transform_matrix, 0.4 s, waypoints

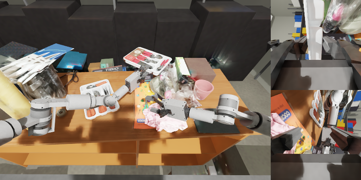R 527 -75 144, 52 74 -42, 24 34 91, 74. L 796 -82 167, 79 -61 -1, -1 0 -100, 37. Base. Head 0 47. Camera 104 -1 714, 68 0 -74, 0 -100 0
right matrix: -0.819 0.237 0.523 0.527 0.574 0.345 0.743 -0.075 -0.004 0.908 -0.418 0.144; gripper: 0.074
left matrix: -0.614 -0.013 0.789 0.796 -0.789 -0.005 -0.614 -0.082 0.011 -1.000 -0.007 0.167; gripper: 0.037
base: 0.000 0.000 0.000
head: 0.000 0.820

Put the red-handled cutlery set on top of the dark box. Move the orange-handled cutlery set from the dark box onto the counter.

right matrix: -0.819 0.236 0.522 0.527 0.573 0.346 0.743 -0.075 -0.005 0.908 -0.419 0.145
left matrix: -0.614 -0.010 0.789 0.797 -0.789 -0.004 -0.614 -0.083 0.009 -1.000 -0.005 0.163; gripper: 0.000
head: 0.000 0.819
